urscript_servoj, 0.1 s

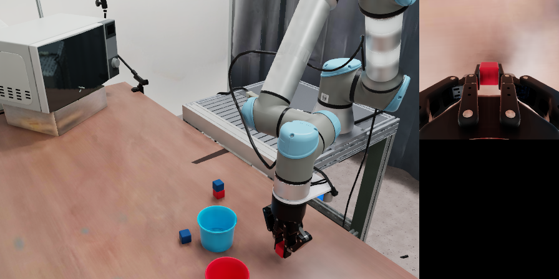R joints 16 -57 106 -139 -90 199, 530 289 43, 0 0 -100, -6 -100 0, 27. Camera 1054 710 713, -51 -70 -50, -81 59 0
servoj([0.2774, -0.9897, 1.8514, -2.4335, -1.5688, 3.4688])
rq_move(178)

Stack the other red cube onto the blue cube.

servoj([0.2656, -1.0261, 1.8848, -2.4314, -1.5687, 3.4569])
rq_move(255)
